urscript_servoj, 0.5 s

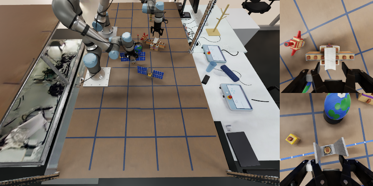R joints 90 -96 143 -144 -80 -83, 356 -196 75, 10 19 -98, 99 -14 7, 63. L joints -105 -119 -83 -67 90 -83, 615 68 151, 1 1 -100, 92 -38 1, 68. Camera 434 -1131 991, -1 49 -87, 100 -1 -1
servoj([1.5649, -1.6673, 2.4937, -2.5062, -1.3962, -1.4419]) # right
rq_move(71) # right
servoj([-1.8330, -2.0837, -1.4536, -1.1614, 1.5710, -1.4447]) # left
rq_move(59) # left

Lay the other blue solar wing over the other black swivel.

servoj([1.5641, -1.6491, 2.5017, -2.5317, -1.3953, -1.4421]) # right
rq_move(190) # right
